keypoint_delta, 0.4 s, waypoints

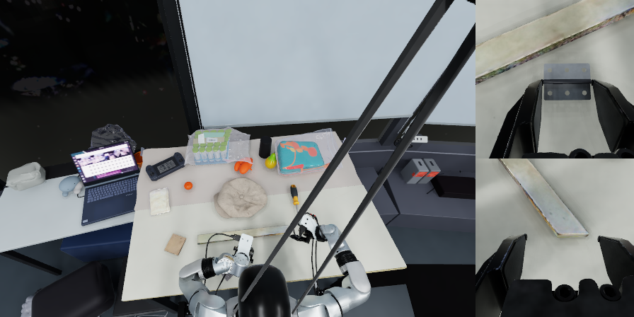R 229 953 381, -66 67 34, 47 1 88, 59. L 21 979 316, 19 75 64, 95 2 -30, 37. Camera 1034, -1 77 63, 100 2 0

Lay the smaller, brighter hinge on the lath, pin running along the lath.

R500500500498500496502500504 L456502528453498523469500492
